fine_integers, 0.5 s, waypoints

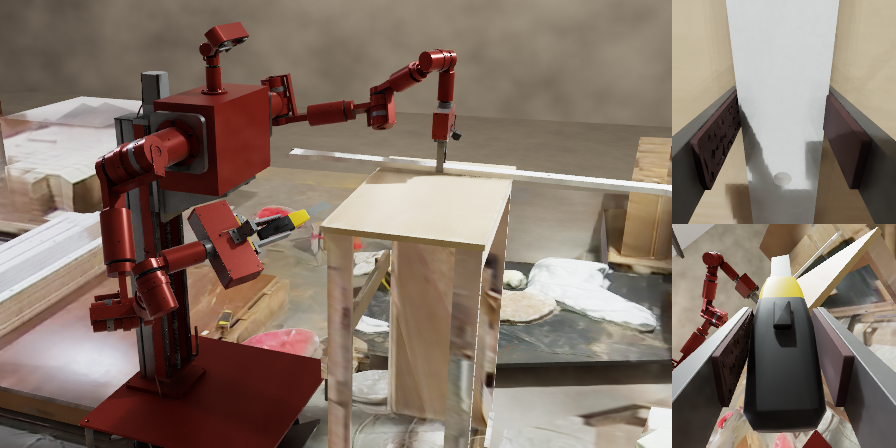R 354 -393 66, 46 89 1, 65 -33 -68, 33. L 528 345 20, -1 0 -100, 9 -100 0, 44. Camera 948 -1675 587, -32 88 -34, 94 34 0
35424,-39322,6606,-16321,-2826,-10093,3346,52830,34490,2025,31346,1466,-224,4397

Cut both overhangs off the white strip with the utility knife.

32511,-53132,6782,-16126,2134,-9853,0,52306,30523,2085,30087,8890,-231,0
